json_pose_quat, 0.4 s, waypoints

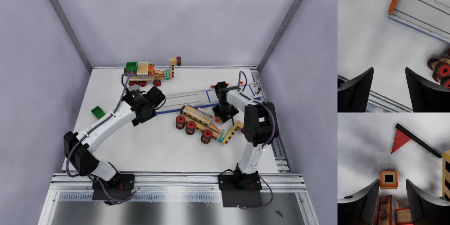R 341 -255 29, 11 -26 -96, -86 -51 4, 49. L 256 157 198, 50 28 -82, 51 -86 2, 60. Camera -173 15 960, 51 2 -86, 1 -100 -2
{"right": {"position": [0.341, -0.255, 0.029], "rotation": [0.086, 0.860, -0.489, 0.115], "gripper": 0.049}, "left": {"position": [0.256, 0.157, 0.198], "rotation": [0.069, -0.919, -0.255, -0.291], "gripper": 0.060}}

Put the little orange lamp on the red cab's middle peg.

{"right": {"position": [0.347, -0.252, 0.022], "rotation": [0.074, 0.859, -0.491, 0.125]}}
